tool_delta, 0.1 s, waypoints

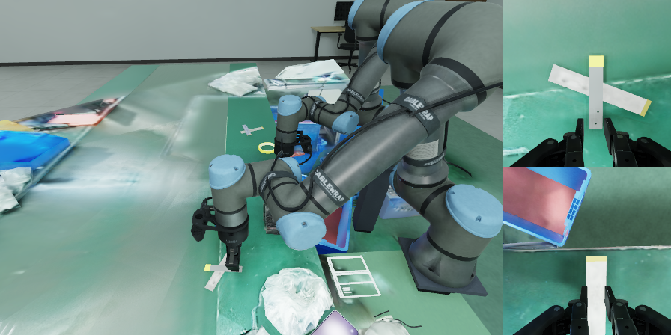R 116 607 823, 0 100 0, 5 0 -100, 24. L -48 604 430, 0 100 0, 4 0 100, 28. Camera 642, 0 56 83, 100 1 0

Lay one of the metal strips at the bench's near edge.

R504499517500500500491 L502505520500500500501
